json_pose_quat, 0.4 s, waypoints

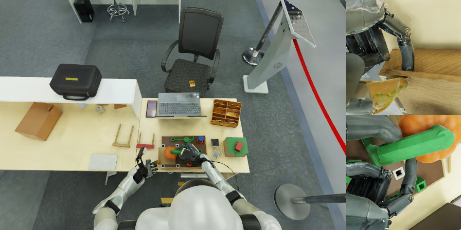R 402 6 136, -3 89 -45, 99 11 13, 22, tips 28 112 124, 18 141 135, 2 107 74, -20 110 78, -39 109 74. L 372 138 61, 30 -95 -5, -2 -6 100, 6, tips 56 -119 109, 54 -133 126, 28 -105 68, 7 -114 72, -12 -119 68. Camera 79 48 1291, 46 -1 -89, -4 -100 -1
{"right": {"position": [0.402, 0.006, 0.136], "rotation": [0.349, -0.542, -0.657, -0.391], "gripper": 0.022, "thumb": [0.028, 0.112, 0.124], "index": [0.018, 0.141, 0.135], "middle": [0.002, 0.107, 0.074], "ring": [-0.020, 0.110, 0.078], "little": [-0.039, 0.109, 0.074]}, "left": {"position": [0.372, 0.138, 0.061], "rotation": [0.677, 0.719, 0.098, 0.120], "gripper": 0.006, "thumb": [0.056, -0.119, 0.109], "index": [0.054, -0.133, 0.126], "middle": [0.028, -0.105, 0.068], "ring": [0.007, -0.114, 0.072], "little": [-0.012, -0.119, 0.068]}}

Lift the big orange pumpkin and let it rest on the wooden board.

{"right": {"rotation": [0.348, -0.543, -0.657, -0.390], "gripper": 0.000, "index": [0.018, 0.141, 0.134]}, "left": {"position": [0.372, 0.137, 0.056], "rotation": [0.678, 0.719, 0.095, 0.120], "gripper": 0.000}}
